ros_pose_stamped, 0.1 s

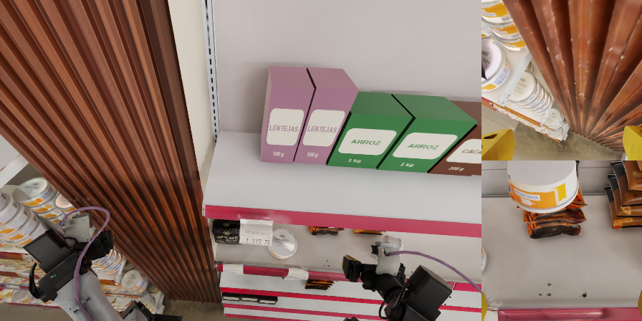R 188 -354 211, 82 0 -57, 0 -100 0, 94. L 187 495 215, 66 38 -65, 44 -90 -9, 67. Camera -56 29 852, 71 3 -71, 6 -100 3
right_pose: {position: {x: 0.1882, y: -0.3541, z: 0.2113}, orientation: {x: -0.886, y: 0.001, z: -0.464, w: 0.001}}
right_gripper: {position: 0.0944}
left_pose: {position: {x: 0.1871, y: 0.4950, z: 0.2151}, orientation: {x: -0.888, y: -0.187, z: -0.399, w: 0.132}}
left_gripper: {position: 0.0671}

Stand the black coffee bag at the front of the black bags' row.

left_pose: {position: {x: 0.1910, y: 0.5382, z: 0.2164}, orientation: {x: -0.834, y: -0.203, z: -0.480, w: 0.182}}
left_gripper: {position: 0.0662}
